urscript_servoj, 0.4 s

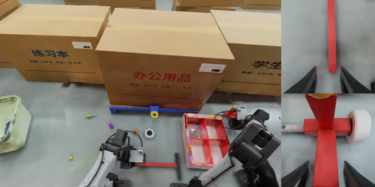R joints -46 122 83 -20 -18 -42, 385 -533 43, 56 -15 -81, -4 -99 15, 56. L joints -13 56 24 -49 32 74, 124 80 53, 2 -55 -83, -100 -1 -2, 39. Camera -57 55 863, 62 2 -79, 5 -100 1
servoj([-0.8096, 2.1234, 1.4403, -0.3476, -0.3093, -0.7369]) # right
rq_move(109) # right
servoj([-0.2219, 0.9726, 0.4235, -0.8548, 0.5625, 1.2951]) # left
rq_move(154) # left

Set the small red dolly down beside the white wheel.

servoj([-0.8109, 2.1185, 1.4411, -0.3463, -0.3124, -0.7395]) # right
servoj([-0.2174, 0.9761, 0.4289, -0.8625, 0.6008, 1.3034]) # left
rq_move(152) # left
